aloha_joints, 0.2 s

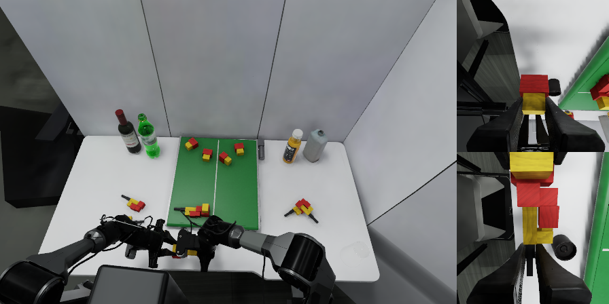R joints 64 108 -67 5 48 -31, 154 26 86, -3 15 -99, 100 0 -3, 11. L joints -20 76 -25 -55 43 -67, 157 124 110, 0 -60 -80, 100 0 0, 28. Camera -88 -39 1027, 57 0 -82, 4 -100 3
[-0.342, 1.325, -0.439, -0.968, 0.750, -1.169, 0.28, 1.118, 1.885, -1.173, 0.095, 0.844, -0.548, 0.11]

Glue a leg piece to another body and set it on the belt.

[-0.394, 1.300, -0.579, -0.862, 0.825, -1.377, 0.00, 1.066, 1.815, -1.196, 0.084, 0.935, -0.589, 0.00]
